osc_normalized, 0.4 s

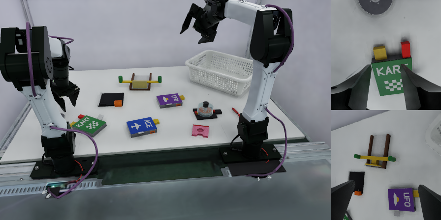R 446 -176 290, 81 28 -52, -2 -86 -50, 92. L 258 345 86, 26 25 -93, 77 -63 4, 46. Camera -575 52 607, 82 -9 -56, -11 -99 0

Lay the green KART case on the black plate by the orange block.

[0.000, 0.000, 0.000, 0.000, 0.000, 0.000, -1.00, -0.050, -0.010, -0.130, -0.025, 0.065, 0.051, -0.01]
